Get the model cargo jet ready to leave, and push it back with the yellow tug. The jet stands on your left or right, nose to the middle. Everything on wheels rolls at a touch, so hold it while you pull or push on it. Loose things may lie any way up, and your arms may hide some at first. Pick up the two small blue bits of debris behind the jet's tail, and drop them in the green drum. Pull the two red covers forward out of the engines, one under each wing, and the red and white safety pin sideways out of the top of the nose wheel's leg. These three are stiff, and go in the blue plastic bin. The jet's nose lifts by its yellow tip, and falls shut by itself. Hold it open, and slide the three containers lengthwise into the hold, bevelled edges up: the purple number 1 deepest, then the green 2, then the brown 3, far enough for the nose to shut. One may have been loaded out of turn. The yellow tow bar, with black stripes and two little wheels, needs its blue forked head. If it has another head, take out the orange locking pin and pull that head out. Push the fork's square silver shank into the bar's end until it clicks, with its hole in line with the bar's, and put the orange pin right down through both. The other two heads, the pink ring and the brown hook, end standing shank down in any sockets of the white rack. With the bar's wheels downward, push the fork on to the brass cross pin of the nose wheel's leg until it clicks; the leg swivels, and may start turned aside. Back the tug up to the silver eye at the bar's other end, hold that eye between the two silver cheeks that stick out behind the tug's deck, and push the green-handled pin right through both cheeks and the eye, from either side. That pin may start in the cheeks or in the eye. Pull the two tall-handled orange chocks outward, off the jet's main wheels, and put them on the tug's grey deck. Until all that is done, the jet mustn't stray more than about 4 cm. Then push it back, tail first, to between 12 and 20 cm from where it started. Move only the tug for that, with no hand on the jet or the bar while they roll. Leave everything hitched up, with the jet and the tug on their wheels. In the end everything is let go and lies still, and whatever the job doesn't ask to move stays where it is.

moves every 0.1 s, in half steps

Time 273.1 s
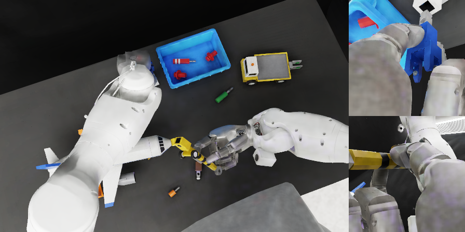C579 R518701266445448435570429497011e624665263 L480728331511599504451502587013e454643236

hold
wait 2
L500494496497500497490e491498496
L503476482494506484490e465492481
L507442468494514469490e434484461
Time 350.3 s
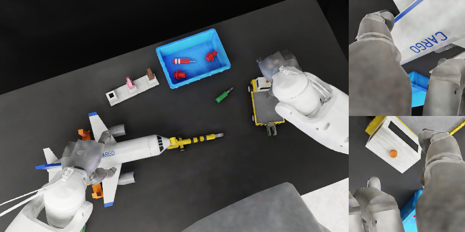C579 R567727326526597502510499400065e630669253 L455720269513599502477501597073e417635177

hold
R500500500500492500500
R500498500500484500500
R501494503500476500500
R501492503500468500500
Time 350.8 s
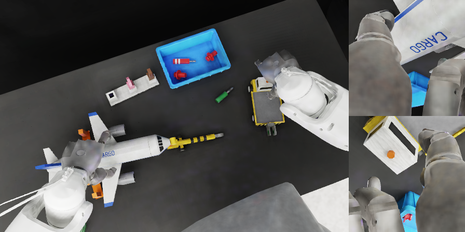C579 R567727326525597505525498403065e633665254 L455720269513599502477501597073e417635177

R503492503500466500500
R503492503499466502500e525446517
R501492503499464502500e523444518
R504488506502464501500
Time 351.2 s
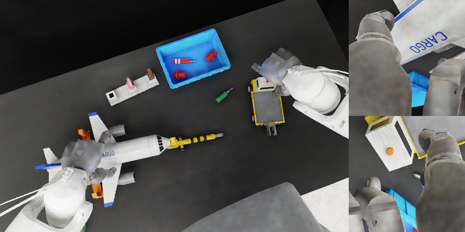C579 R567726326522597511551498414065e638655257 L455720269513599502477501597073e417635177

R503490503502466501500
R501492503500466500500
R501494503500464500500e507464514
R501494503500464500500e504462515
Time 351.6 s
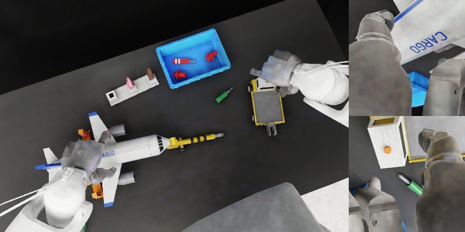C579 R568725325518597515572498431065e640649259 L455720269513599502477501597073e417635177

R501490507502466501500
R499496502501466503500
R499500502499464502500
R501502503500464500500e492470523
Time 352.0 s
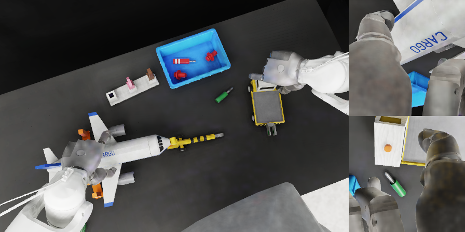C579 R568725325512597519588498453065e639645262 L455720269513599502477501597073e417635177

R499498506502466501500
R499496506502466501500
R499502502500464500500
R498500506501464503500
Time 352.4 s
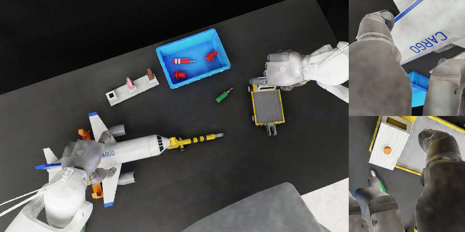C579 R568726326506597522598498479065e637640266 L455720269513599502477501597073e417635177

R497500503501464503500
R497500503500464500500
R498500504500470500500
R497498503499474502500
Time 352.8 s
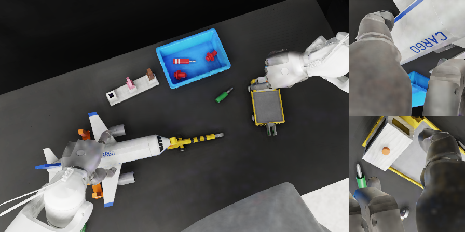C579 R568727325500598521600499503065e632636272 L455720269513599502477501597073e417635177

R496496505502482501500
R495494507502488501500
R500500500500494500500
R497496503
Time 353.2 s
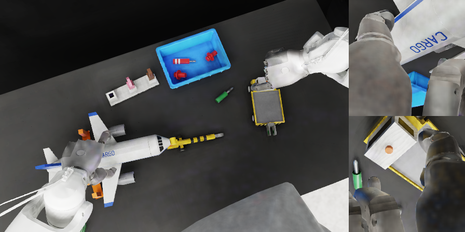C579 R568727326498598522599499511065e628632275 L455720269513599502477501597073e417635177

hold
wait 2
R501506503
R501510503
R500510500
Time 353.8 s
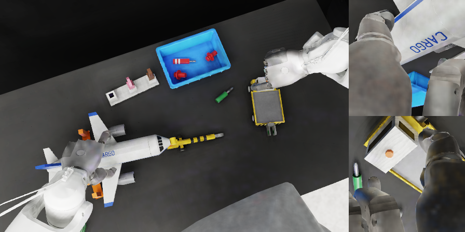C579 R568728326499598522599499511065e627632275 L455720269513599502477501597073e417635177

R500510500e483484514
R498510499e478480517
R496502505
R499506502
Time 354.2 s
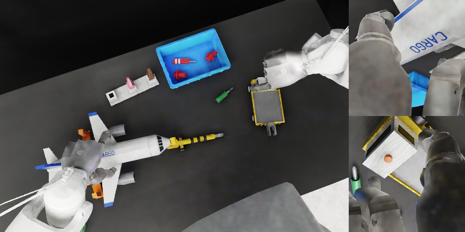C579 R568730327499597522599499511065e625630278 L455720269513599502477501597073e417635177

R497504501
R498506499e479484513
R500508500e476480516
R496500505502498501500
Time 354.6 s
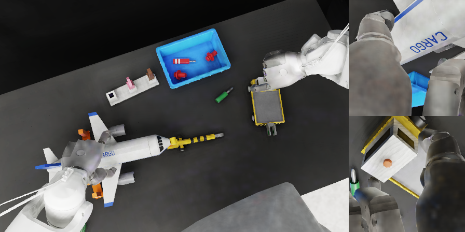C579 R568731327499598522599499511065e621628280 L455720269513599502477501597073e417635177

R497504501
R500506500
R500508500e475486513
R500508500e470482515
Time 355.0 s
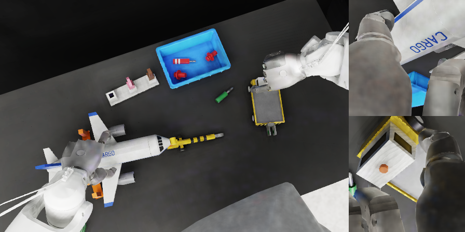C579 R569733326499598522599499511065e619627281 L455720269513599502477501597073e417635177

R494502504
R497504501
R498502499499498502460
R498500499499498502460e492494503
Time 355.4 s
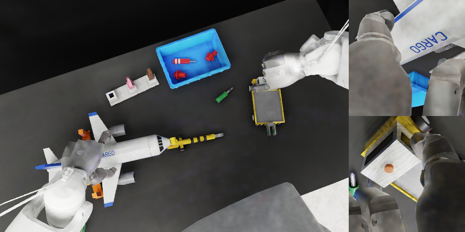C579 R568733327498597522599500512050e617626282 L455720269513599502477501597073e417635177

R499500497500500500460e492492503
R498500499500500500460
R500500500500500500460
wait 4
R501488498500502500490
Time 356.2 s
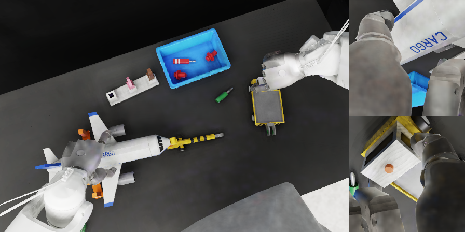C579 R568733327498597522599500511050e616625282 L455720269513599502477501597073e417635177

R501476498500506500490
R500470500500506500490
R501476498500504500490e500472500
R502488496500514500490e498474499
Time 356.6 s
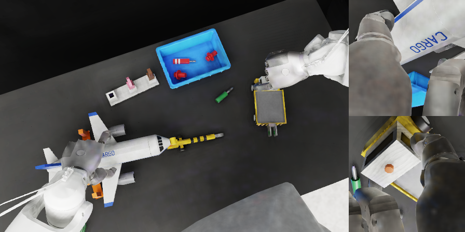C579 R569729326500598522600499506050e618621281 L455720269513599502477501597073e417635177

R499494493501524503490
R505498489502526501490
R507500490500524500490
R506500487500526500490
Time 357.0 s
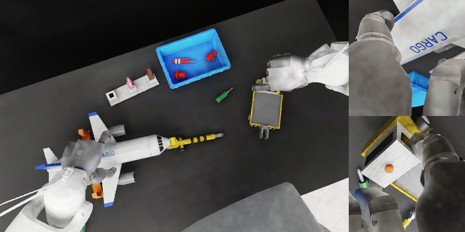C579 R569729323504597522599499487050e622618279 L455720269513599502477501597073e417635177

R507500483500528500490
R507498483499528502490e513486490
R508500482499526502490e513488490
R505500483502524501490
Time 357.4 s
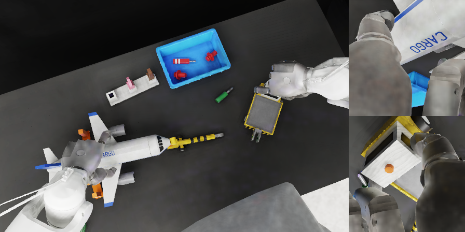C579 R571729319508598521594500467050e626617276 L455720269513599502477501597073e417635177

R508500482500524500490
R508500482500526500490
R509500480500528500490
R509500478500528500490
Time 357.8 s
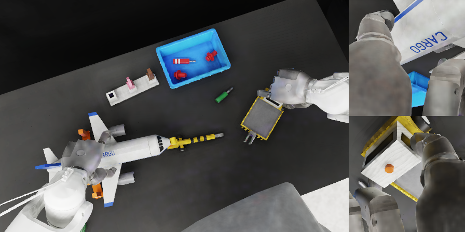C579 R573729314512597519586499448050e631617273 L455720269513599502477501597073e417635177

R508500477502528501490
R507500479500526500490
R508502482500524500490
R508502482499524502490
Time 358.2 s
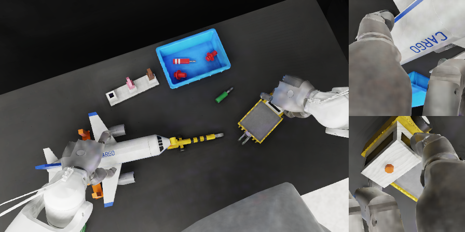C579 R575729309516597516574500432050e634618270 L455720269513599502477501597073e417635177

R509502480499524502490
R506500487500514500490
R505500489500512500490
R505500489500518500490
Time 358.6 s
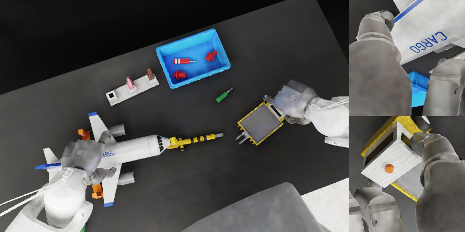C579 R576730306517597514564500423050e637619268 L455720269513599502477501597073e417635177

R506502487500518500490
R501500492500510500490
R501500492500510500490
R504500491500514500490e514514488
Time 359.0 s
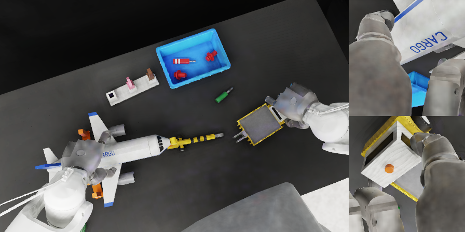C579 R577730304519597512556500417050e638620267 L455720269513599502477501597073e417635177

R504502491500514500490e514516487
R504502491499512502490
R503502493499512502490
R502500494500512500490
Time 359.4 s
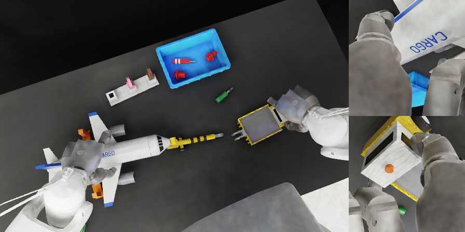C579 R578730303520598510548500412050e640622266 L455720269513599502477501597073e417635177

R501500492500510500490
R502500494500510500490
R502502496500508500490e508514491
R502500496500510500490e511516490
